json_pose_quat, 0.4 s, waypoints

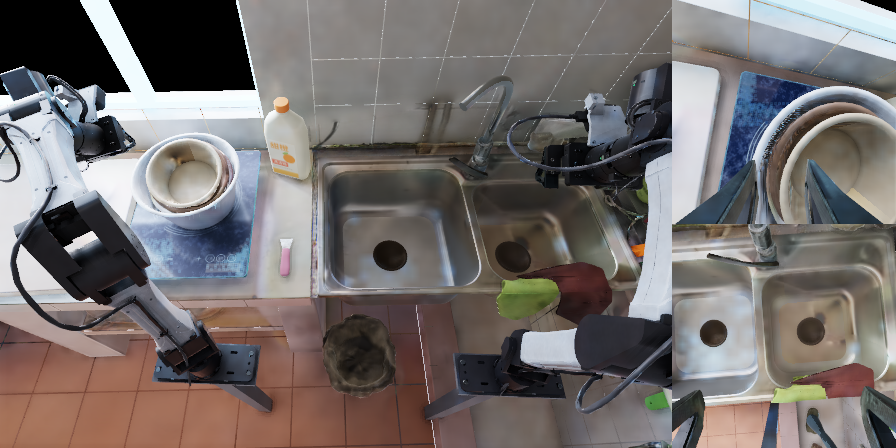R 276 -354 489, 48 0 -88, 1 -100 1, 98. L 381 500 423, 62 -7 -78, 19 -95 23, 32. Camera -157 31 1011, 52 2 -85, 4 -100 -1
{"right": {"position": [0.276, -0.354, 0.489], "rotation": [0.002, 0.969, 0.003, 0.245], "gripper": 0.098}, "left": {"position": [0.381, 0.500, 0.423], "rotation": [0.080, 0.936, 0.127, 0.319], "gripper": 0.032}}

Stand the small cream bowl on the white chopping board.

{"left": {"position": [0.351, 0.477, 0.401], "rotation": [0.124, 0.951, 0.152, 0.241]}}
